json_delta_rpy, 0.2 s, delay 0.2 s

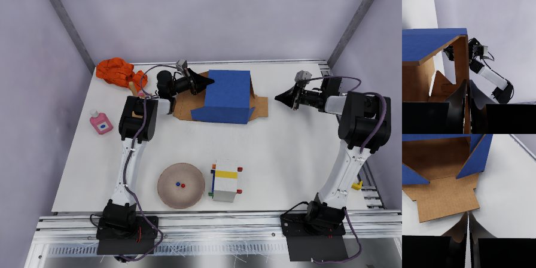R 489 -265 68, 45 88 -18, 89 -43 11, 0. L 541 13 119, 36 -93 10, -1 10 99, 3. Camera -137 47 855, 50 1 -86, -1 -100 -2

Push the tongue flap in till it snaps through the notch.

{"right": {"position": {"x": -1.0, "y": 1.2, "z": -3.4}, "rotation": {"roll": 0.2, "pitch": 0.5, "yaw": -0.2}}, "left": {"position": {"x": 0.5, "y": 0.1, "z": -2.5}, "rotation": {"roll": 0.1, "pitch": 0.3, "yaw": 0.0}, "grip": 0.00}}
